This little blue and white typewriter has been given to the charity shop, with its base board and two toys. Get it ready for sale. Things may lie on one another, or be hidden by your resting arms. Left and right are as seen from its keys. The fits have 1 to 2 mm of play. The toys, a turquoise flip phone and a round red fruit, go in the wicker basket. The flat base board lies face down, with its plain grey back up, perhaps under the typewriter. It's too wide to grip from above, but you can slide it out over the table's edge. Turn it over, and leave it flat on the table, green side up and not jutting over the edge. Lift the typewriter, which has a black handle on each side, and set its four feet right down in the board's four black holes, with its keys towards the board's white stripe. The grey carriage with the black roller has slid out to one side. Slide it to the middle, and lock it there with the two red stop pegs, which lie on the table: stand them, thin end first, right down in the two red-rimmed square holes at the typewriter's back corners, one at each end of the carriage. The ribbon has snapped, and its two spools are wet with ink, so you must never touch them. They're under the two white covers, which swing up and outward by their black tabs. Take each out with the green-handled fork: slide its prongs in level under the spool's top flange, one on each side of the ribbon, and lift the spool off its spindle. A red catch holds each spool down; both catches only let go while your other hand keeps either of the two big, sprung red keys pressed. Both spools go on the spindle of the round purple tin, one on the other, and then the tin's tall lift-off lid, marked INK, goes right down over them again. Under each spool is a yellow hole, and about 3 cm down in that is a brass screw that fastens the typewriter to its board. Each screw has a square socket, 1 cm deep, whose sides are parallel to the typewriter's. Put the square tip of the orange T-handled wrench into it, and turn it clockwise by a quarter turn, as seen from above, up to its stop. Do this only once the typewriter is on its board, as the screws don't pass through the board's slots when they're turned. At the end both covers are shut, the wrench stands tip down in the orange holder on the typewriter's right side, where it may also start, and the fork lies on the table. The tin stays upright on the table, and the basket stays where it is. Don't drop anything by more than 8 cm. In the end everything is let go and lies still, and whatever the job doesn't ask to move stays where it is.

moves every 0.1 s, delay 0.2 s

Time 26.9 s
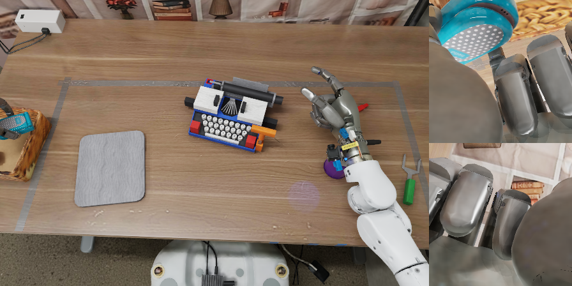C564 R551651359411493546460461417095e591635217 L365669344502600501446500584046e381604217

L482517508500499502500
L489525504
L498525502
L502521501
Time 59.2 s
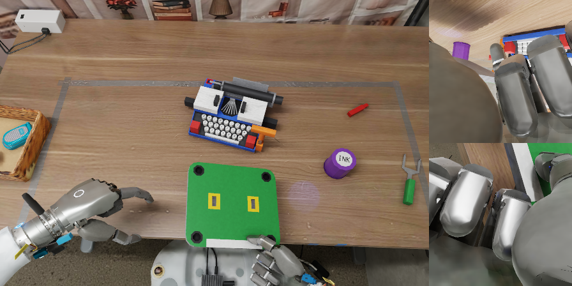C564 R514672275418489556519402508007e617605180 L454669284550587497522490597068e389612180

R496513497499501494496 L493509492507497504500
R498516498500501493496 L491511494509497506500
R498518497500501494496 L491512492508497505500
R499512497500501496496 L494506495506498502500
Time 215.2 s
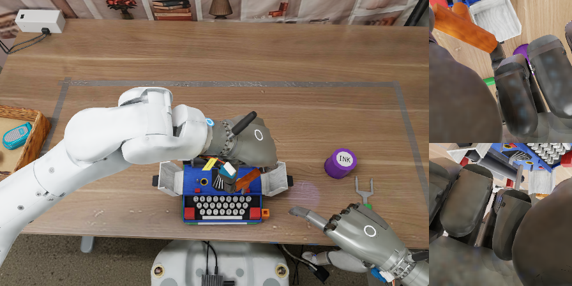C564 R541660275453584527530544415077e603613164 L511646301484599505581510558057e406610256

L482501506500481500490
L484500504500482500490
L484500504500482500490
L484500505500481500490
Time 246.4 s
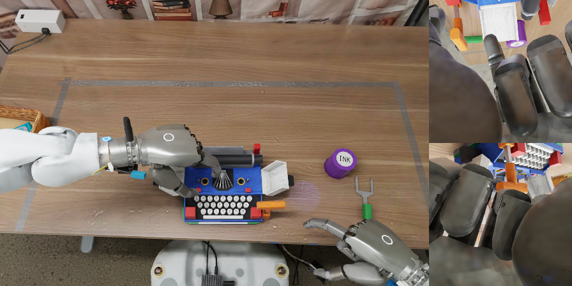C564 R549666269439579509516523404078e607609164 L487655302539591486568483572040e381584243

L469502506493484492500
L468503505492484492500
R499500515497502503463 L471504504493486493500
R498501530495504505463 L475504503494488494500
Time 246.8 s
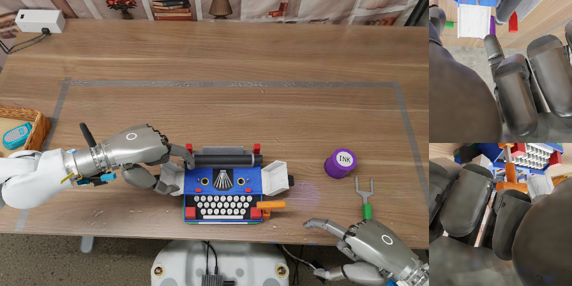C564 R549666269439579509516523404078e607610165 L475655305553584487547483587040e377583234

R498503531495503504488 L480502501495490495500
R496502531495502505500 L482504502494490495500
R497502535494503505500 L482506502494489494500
R497503531495503504500 L483508501495490495500
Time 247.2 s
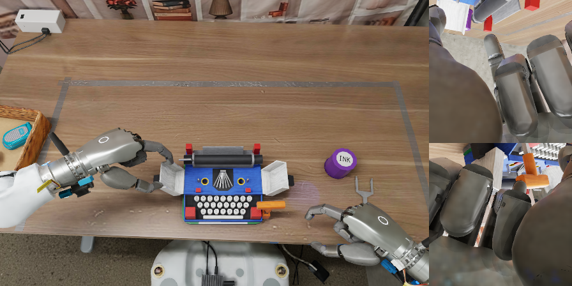C564 R548666281433574506510517402041e609612172 L467655307562578490532487594040e375582228

R496502531495503504500 L485513501495490495500
R496502532494503505500 L488514502495490494500
R497501530495502504500 L489516500495491495500
R498502518497501502500 L494510499497495497500
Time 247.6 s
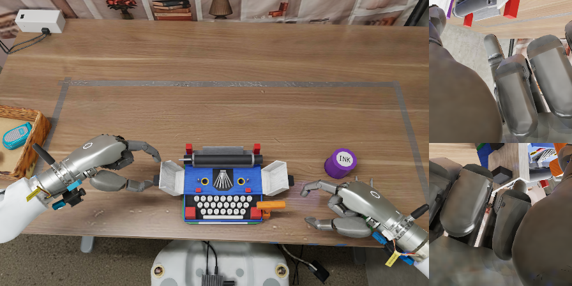C564 R547666294428570503504509400041e610616181 L461659309569572495516492598040e375583226

R498501515498501502500 L496509499497495498500
R498501515497501503500 L497508500497495497500
R499501515497502503500 L498510499497496497500
R499501513 L498508499498496498500
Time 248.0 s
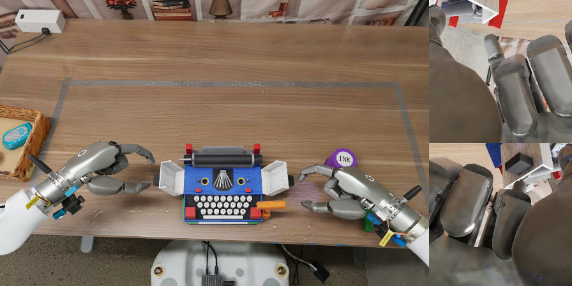C564 R547667301426567502502505400041e610619188 L458662309573569498508495600040e375585225

R499501510498501501500 L498506499498497498500
R499501509 L499505499498498498500
R499501508499501501500 L499505500499498498500
R499501507498501502500 L499504500499497498500
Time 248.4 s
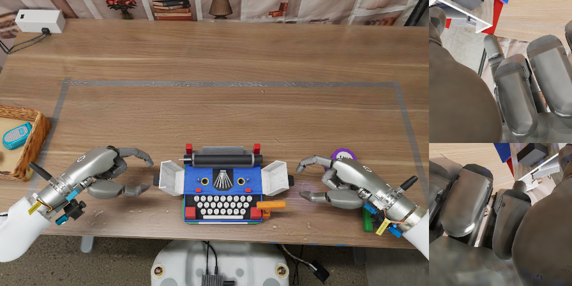C564 R546667305425566501500502400041e609620191 L457665309574567499503498600040e375586225

R499501507 L499505500499497499500
R499501505 L500504499
R499500503
hold
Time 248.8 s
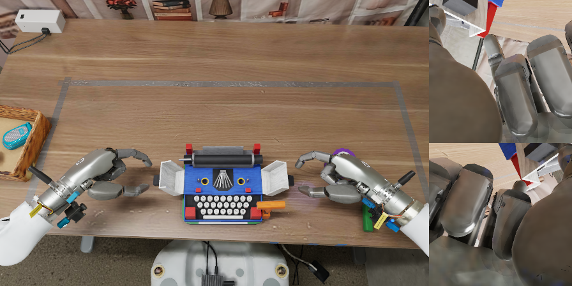C564 R546667308424565501499501400041e609621193 L457667309575566501500499600040e376587225

hold
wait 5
R495505500 L505504500499500499500
R489510499 L511508500
R486512499499500501500 L513511500
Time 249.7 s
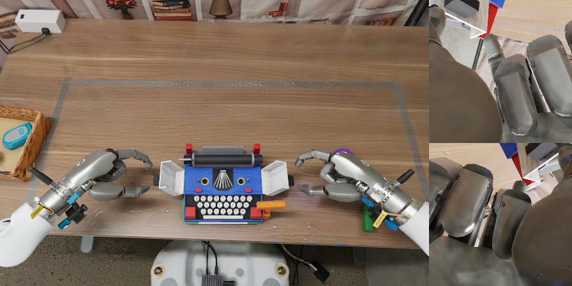C564 R546668308424565501499501400041e608622194 L458667309576565501500499600040e376588226

R486511499 L513512499
R491506500500500501489 L508508499500501499488
R496502500500500501489 L503503499500501499488
hold
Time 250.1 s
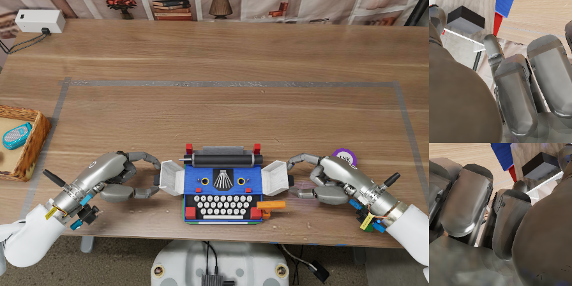C564 R541672308423564500499499400036e606624194 L463671308577564500500500600035e377590228

hold
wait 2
R500499500500500500486 L499500500500500500487
R500500500500500500486 L499500500500500500487
hold
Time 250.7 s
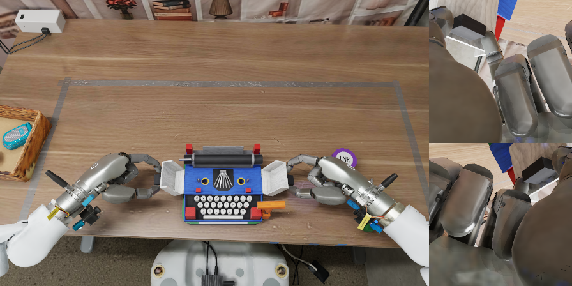C564 R541672308423564500499499400022e605625194 L463671308577564500500499600022e377591228

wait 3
R496494500500500495500 L505494501500500505500
R491488500500500491500 L509488501500500509500
R486484499501500490500 L514485500500500510500
R483483498501499491500 L518483499500500509500
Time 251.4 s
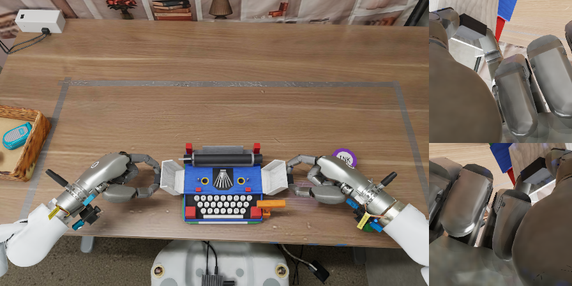C564 R540671309428569500498499400021e607623193 L463670309572570500500500600021e376588227

R480483497501499491500 L522483498501501508500
R477485496500498491500 L525483498501502508500
R475488495500498491500 L528484497500502508500
R474491495500498491500 L530485496500502507500
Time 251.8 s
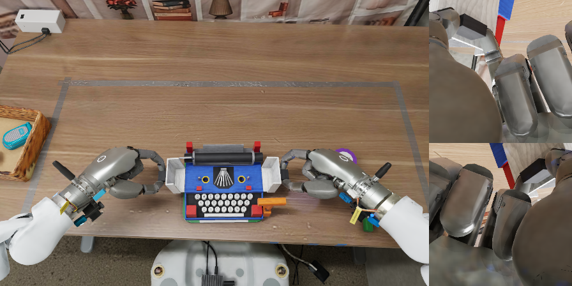C564 R535666310439579502497500400021e609621192 L467667310560580501498500600021e375583224

R472494493500498491500 L530489495500503507500
R472496493499498491500 L531492495500503508500
R472499493499498491500 L530496494500502508500
R472501493499497491500 L528500494499502509500
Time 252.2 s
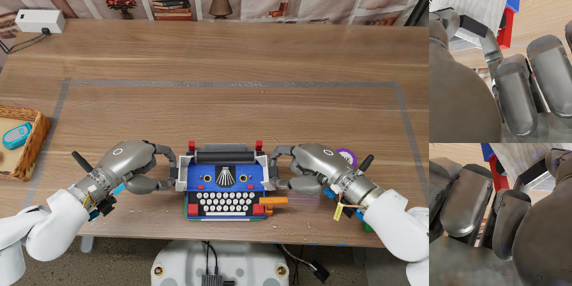C564 R528664310452588502496501400021e609621195 L475664310548588502499499600021e375583227

R472503493499497491500 L525504494498502509500
R473505493499498491500 L523507494498501509500
R474508493499498492500 L521511494498501509500
R474510493498498492500 L519513494498501510500
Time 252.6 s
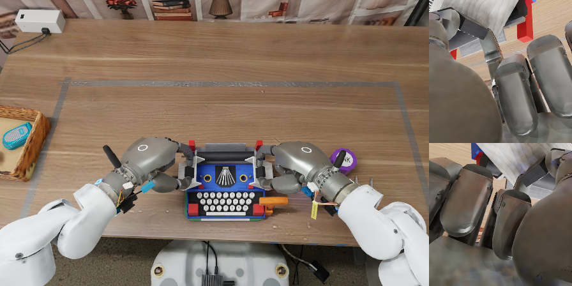C564 R521665310466594503497502400021e607623202 L484664310536593502500498600021e378587235

R476513493498498491500 L517516494498500510500
R477514493498498491500 L515518494498500510500
R482512493498498494512 L509516494498500508513
R486509493498498497512 L505513494497500505513
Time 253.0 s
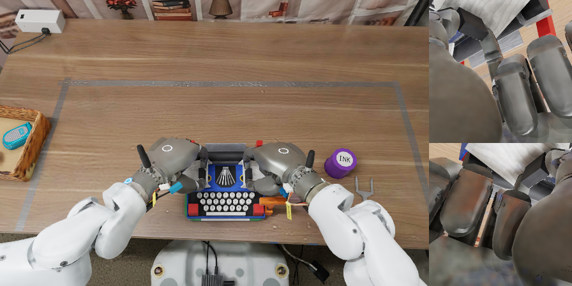C564 R515669310480598503497502400021e603627209 L491667310522597503501497600021e384593244

R492508495499499499506 L501512495498500503506
R497509498 L501508499
R500507499 L500506498
R500505498 L500503498
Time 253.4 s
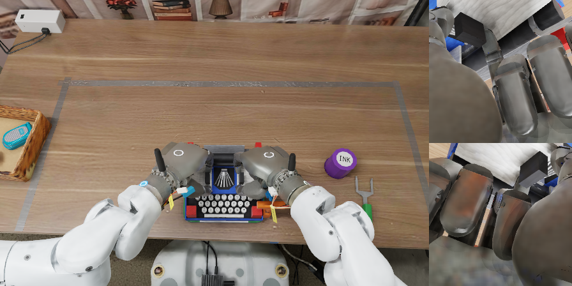C564 R511672309482598502499501400029e601629212 L492672309518598501501499600029e388595248

R501490499499500500512 L500489499499500500511
R502476499499500500512e506494511 L499475500499500500511
R507465507500500500506e509490515 L495465508501500499505
R511463514 L491463514
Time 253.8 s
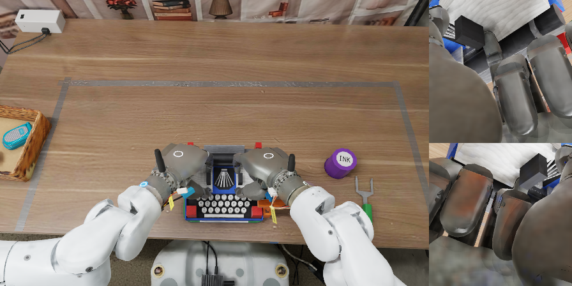C564 R511669308482598499499499400039e602628214 L491669308517599499501501600039e387593248

R518464521 L483465520
R523464525 L480464524
R527463528 L476463528
R529463529 L475463529
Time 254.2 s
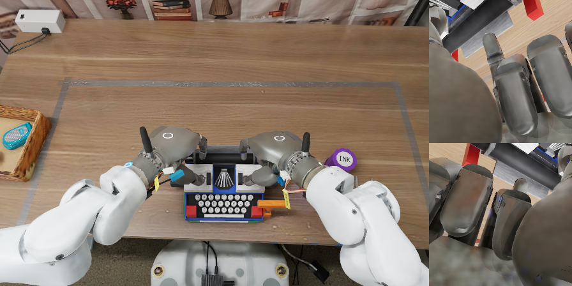C564 R516656313482598498500498400039e605624219 L486656314518598499501501600039e383585245

R520477520 L484477520
R509490510 L494490509
hold
hold
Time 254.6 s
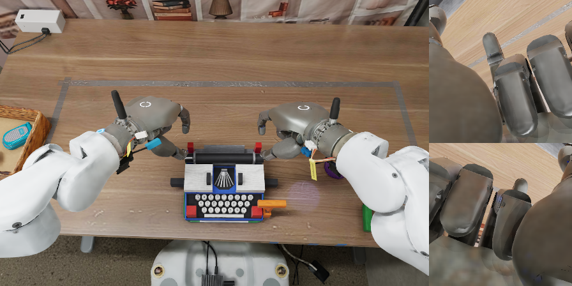C564 R524647320482598500499500400039e608620223 L480647321518598500500499600039e379579242

hold
hold
hold
hold
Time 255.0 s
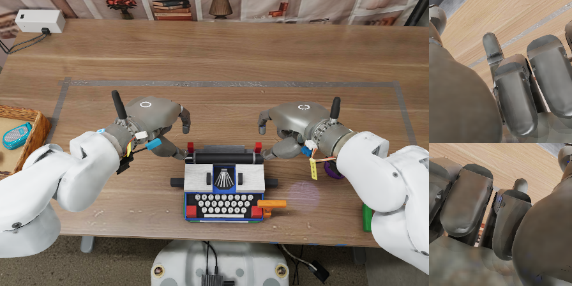C564 R524647320482598500499500400039e608620223 L480647321518598500501500600039e379579242

hold
hold
hold
hold
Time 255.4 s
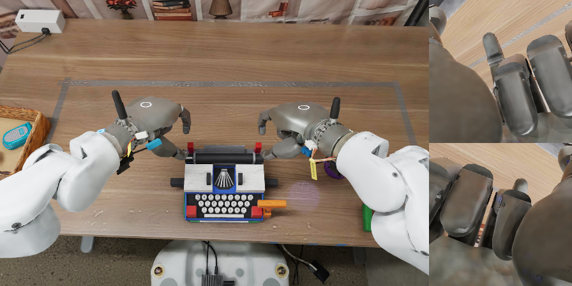C564 R523647320482598500499500400039e608620223 L480647321518598500501500600039e379579242

hold
hold
hold
hold
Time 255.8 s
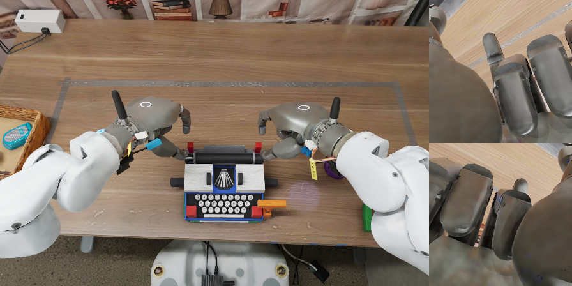C564 R523647320482598500499500400039e608620223 L480647321518598500501500600039e379579242

done
